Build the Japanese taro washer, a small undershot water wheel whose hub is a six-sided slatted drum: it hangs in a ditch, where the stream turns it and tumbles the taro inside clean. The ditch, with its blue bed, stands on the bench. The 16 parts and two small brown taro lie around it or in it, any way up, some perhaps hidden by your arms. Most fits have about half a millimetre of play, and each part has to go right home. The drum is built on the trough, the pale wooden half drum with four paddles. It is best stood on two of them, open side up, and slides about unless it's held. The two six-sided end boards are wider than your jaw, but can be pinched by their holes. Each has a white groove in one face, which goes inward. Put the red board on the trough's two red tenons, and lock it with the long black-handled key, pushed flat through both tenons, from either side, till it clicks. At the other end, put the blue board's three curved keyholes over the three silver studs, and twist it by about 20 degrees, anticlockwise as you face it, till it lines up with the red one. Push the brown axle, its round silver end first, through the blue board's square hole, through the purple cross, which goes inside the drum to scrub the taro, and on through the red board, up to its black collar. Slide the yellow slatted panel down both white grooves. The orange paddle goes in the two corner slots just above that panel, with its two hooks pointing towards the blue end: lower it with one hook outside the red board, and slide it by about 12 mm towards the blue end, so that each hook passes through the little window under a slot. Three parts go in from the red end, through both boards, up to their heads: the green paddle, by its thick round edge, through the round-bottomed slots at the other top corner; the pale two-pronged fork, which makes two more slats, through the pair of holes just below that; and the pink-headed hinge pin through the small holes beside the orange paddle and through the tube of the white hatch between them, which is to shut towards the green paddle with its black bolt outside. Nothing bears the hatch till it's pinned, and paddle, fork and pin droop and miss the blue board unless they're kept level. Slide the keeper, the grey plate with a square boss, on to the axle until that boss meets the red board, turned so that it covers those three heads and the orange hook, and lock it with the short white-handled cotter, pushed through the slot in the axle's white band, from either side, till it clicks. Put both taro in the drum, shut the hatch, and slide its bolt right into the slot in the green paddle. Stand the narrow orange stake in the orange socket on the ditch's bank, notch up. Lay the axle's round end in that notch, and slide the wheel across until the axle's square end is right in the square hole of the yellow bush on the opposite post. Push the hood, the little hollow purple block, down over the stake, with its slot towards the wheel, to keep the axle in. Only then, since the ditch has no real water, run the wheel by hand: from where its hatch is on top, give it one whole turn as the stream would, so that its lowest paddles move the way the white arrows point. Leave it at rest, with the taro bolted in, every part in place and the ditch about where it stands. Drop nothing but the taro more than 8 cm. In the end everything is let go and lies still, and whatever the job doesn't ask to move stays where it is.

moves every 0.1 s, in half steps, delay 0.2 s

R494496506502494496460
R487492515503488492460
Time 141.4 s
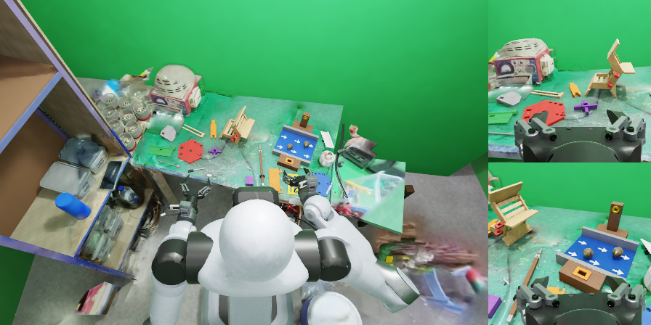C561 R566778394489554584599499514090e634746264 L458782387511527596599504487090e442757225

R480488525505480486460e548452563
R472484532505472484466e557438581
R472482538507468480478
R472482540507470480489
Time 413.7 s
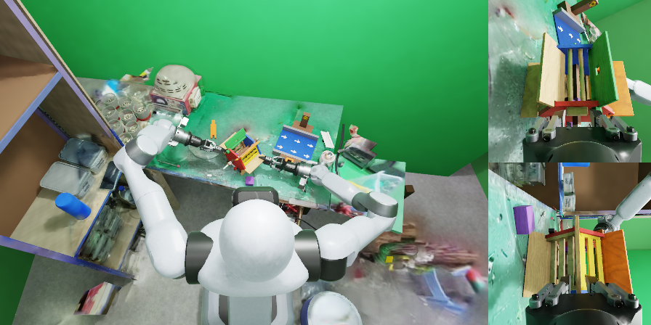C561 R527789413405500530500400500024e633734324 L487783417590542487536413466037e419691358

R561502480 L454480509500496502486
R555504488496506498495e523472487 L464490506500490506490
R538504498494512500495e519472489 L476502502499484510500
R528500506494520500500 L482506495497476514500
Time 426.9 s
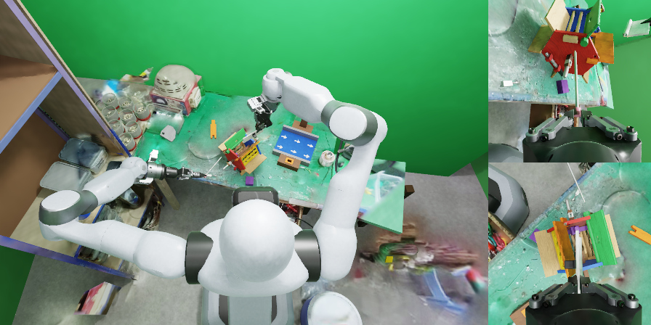C561 R522749422481598500445489583004e583643352 L468777382591540507541411481011e379690308

R468526498484476505497e485566541 L527500490501516490490
R474526498488484505497 L522502507502508494490
R484528503496492504497 L519506515e523490543
R494522500 L515504515e522486539
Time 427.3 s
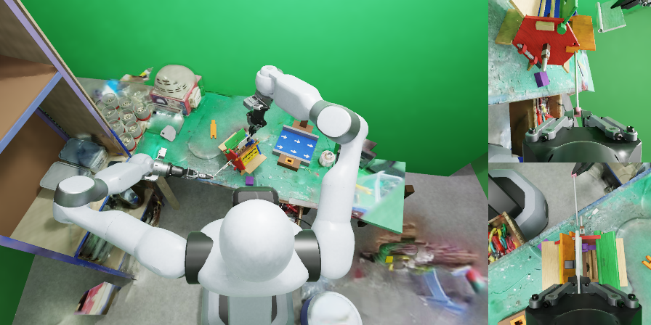C561 R515754420480597485430496571004e579654360 L475775379595530495528408474011e384690320

R496520500 L506504508
R498518500 L500502504
R500520498
R502518498e508518507 Le511486515
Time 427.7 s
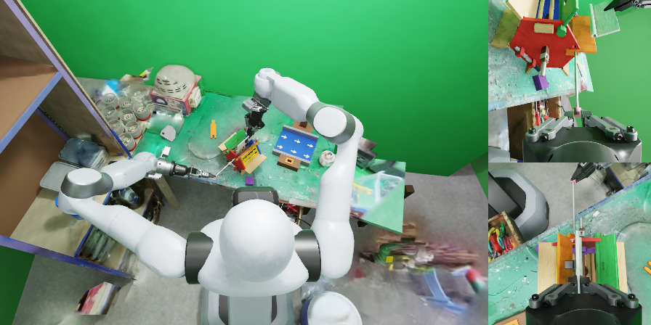C561 R514758420479596483428496569004e578657362 L478776381595530494527407473011e387688325

R502518498e508520507 Le513482519
R498514496
R498508498
R498504500
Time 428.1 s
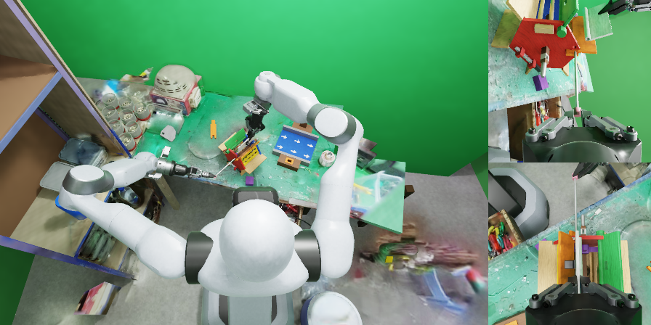C561 R514762419479596483428496569004e579659363 L478776381595530494527407473012e388687327

hold
hold
hold
hold
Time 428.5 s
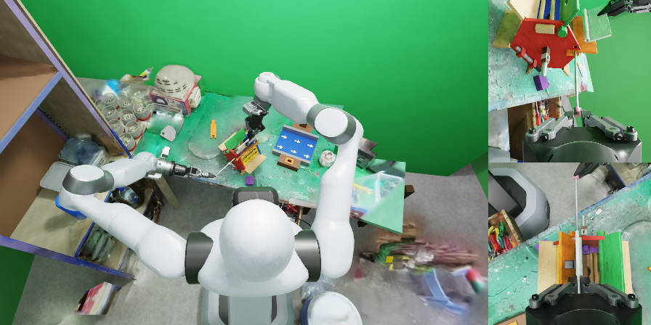C561 R514762419479596483428496569004e579660363 L478776381595529494527407474012e388686327

hold
hold
R500506500 L502500504502502500490
R502510502498500500497 L503500510502504500490
R502512500 L502502506
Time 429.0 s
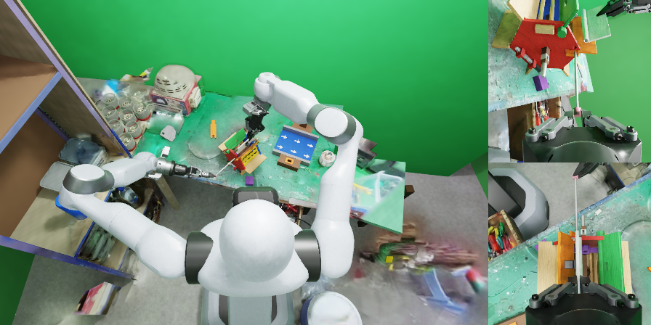C561 R514763419478596483428496569005e579660363 L478776382595529494527407473012e389686328

R502512500 Le511488515
R500506500 L500504498e509488511
hold
hold
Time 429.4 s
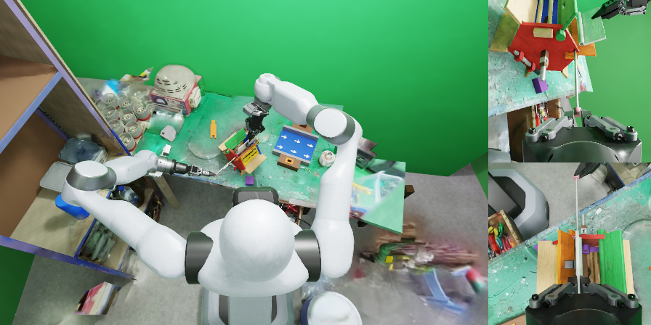C561 R514765419478596482428496569005e579661364 L479776383595529493526408472012e390685330

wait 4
R502504498 L498502500
R502506498 L500504500
R502510498 L500504500
R500510500
R500512498 Le511488513
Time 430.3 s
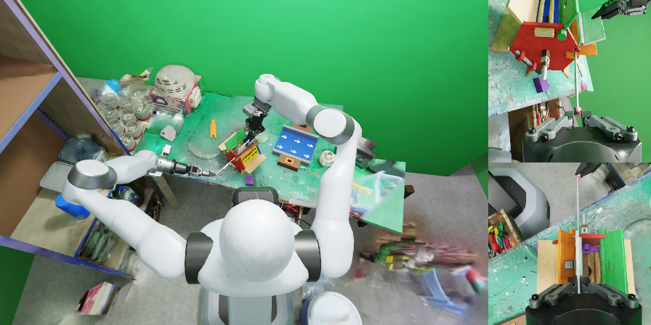C561 R514766419479596482428497569005e579662364 L478777383595529493526408472012e391685331

R500512500 Le513486515
R502514498
R502514498
R500508498e506514504
